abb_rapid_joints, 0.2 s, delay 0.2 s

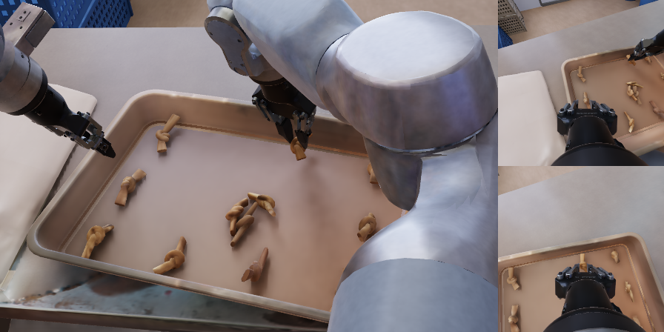R joints 27 83 -73 36 163 -29 68, 729 -123 54, 24 -12 -96, -45 -90 0, 22. L joints 122 68 -58 -76 -131 27 4, 669 159 96, 38 -21 -90, -49 -87 0, 34. Camera 0 -198 705, 71 15 -69, 11 -99 -11
T_ROB_R: MoveAbsJ [27.3,82.7,-72.6,36.0,163.3,-29.4,67.5], vmax, fine, tool0;
T_ROB_R: g_MoveTo 21.6;
T_ROB_L: MoveAbsJ [122.0,68.1,-57.6,-75.9,-131.0,27.2,3.9], vmax, fine, tool0;
T_ROB_L: g_MoveTo 33.8;

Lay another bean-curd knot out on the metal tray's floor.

T_ROB_R: MoveAbsJ [27.1,82.5,-72.5,36.2,163.2,-29.5,67.5], vmax, fine, tool0;
T_ROB_R: g_MoveTo 18.4;
T_ROB_L: MoveAbsJ [122.0,68.1,-57.6,-75.9,-131.0,27.1,3.9], vmax, fine, tool0;
T_ROB_L: g_MoveTo 34.4;
